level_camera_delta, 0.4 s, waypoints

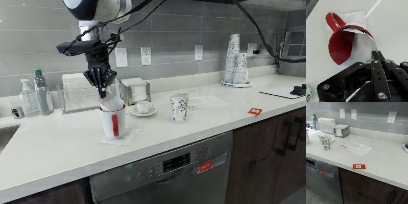R -186 147 570, 0 100 0, -92 0 40, 2. Camera 302, -1 31 95, 100 4 0

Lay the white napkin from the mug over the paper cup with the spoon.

R525374490506500513499
